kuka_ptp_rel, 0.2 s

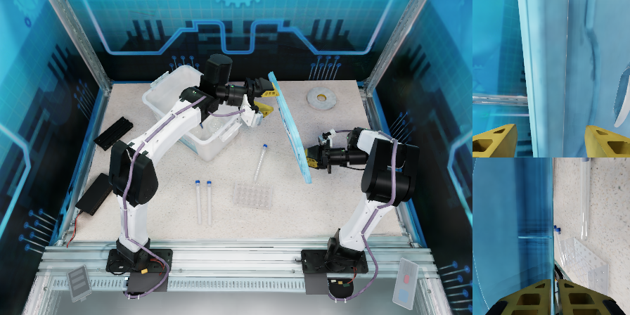R joints -15 109 64 -62 -70 -9, 315 -223 116, 15 94 -32, -19 -29 -94, 2. L joints -33 114 107 -16 52 94, 382 -101 324, 5 -97 -25, -25 23 -94, 46. Camera -169 0 953, 50 0 -87, 0 -100 0

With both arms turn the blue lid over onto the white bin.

R: PTP_REL {A1 0.00, A2 0.00, A3 0.00, A4 0.21, A5 0.00, A6 0.00}
R: GRIP(0.0)
L: PTP_REL {A1 -0.28, A2 0.39, A3 0.11, A4 0.82, A5 -0.04, A6 -0.18}
L: GRIP(45.6)
